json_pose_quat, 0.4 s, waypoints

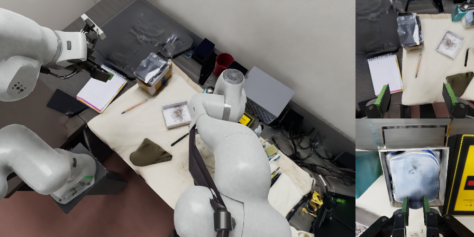R 602 9 48, 0 -2 -100, 8 -100 2, 26. L 344 353 384, 44 -1 -90, -3 -100 -1, 87. Camera 224 -91 987, 24 22 -94, 67 -74 0
{"right": {"position": [0.602, 0.009, 0.048], "rotation": [0.008, 0.999, 0.041, -0.002], "gripper": 0.026}, "left": {"position": [0.344, 0.353, 0.384], "rotation": [0.000, 0.974, -0.017, 0.226], "gripper": 0.087}}

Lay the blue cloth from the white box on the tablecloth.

{"right": {"position": [0.613, 0.013, 0.126], "rotation": [0.002, 0.999, 0.041, 0.000], "gripper": 0.000}}
